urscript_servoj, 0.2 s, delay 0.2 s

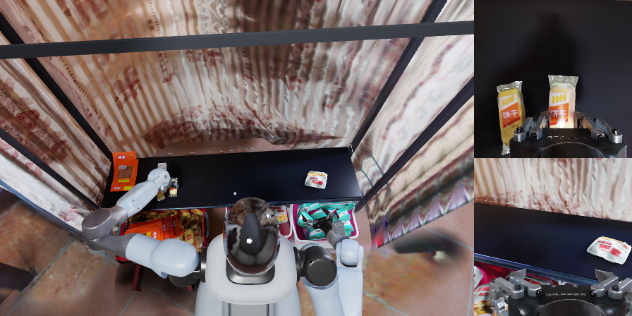R joints -113 75 71 136 20 -32 -39, 298 -311 184, 77 26 -58, 31 -95 -2, 103. L joints -8 -21 64 -90 -117 40 -33, 495 410 40, 28 1 -96, 7 -100 0, 34. Camera -150 21 1424, 52 2 -86, 0 -100 -2
servoj([-1.9703, 1.3148, 1.2323, 2.3781, 0.3408, -0.5563, -0.6775]) # right
rq_move(0) # right
servoj([-0.1469, -0.3676, 1.1207, -1.5682, -2.0386, 0.6922, -0.5780]) # left
rq_move(171) # left

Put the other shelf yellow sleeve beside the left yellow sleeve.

servoj([-0.1626, -0.3907, 1.1818, -1.5336, -2.0223, 0.6568, -0.5427]) # left
rq_move(188) # left
